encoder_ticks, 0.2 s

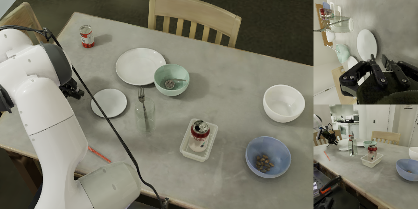R joints 51 49 -1 -90 -42 100 56, 484 309 51, 21 -78 -59, -15 57 -81, 25. Camera -290 -264 1227, 56 19 -80, 32 -95 0
2624,2611,2033,1021,1571,3187,2683,25

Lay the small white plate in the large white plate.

2623,2618,2033,1029,1570,3179,2676,24
